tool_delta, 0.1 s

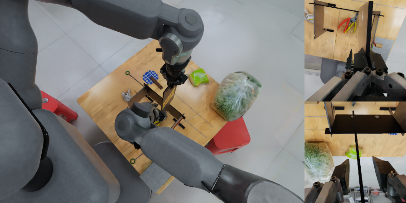R 38 746 276, 32 82 47, -82 -1 57, 37. L 71 638 318, 0 100 0, 82 0 -57, 4. Camera 1111, 0 93 38, 100 0 0

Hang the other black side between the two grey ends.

R497497509501499499499 L500500500500500500496
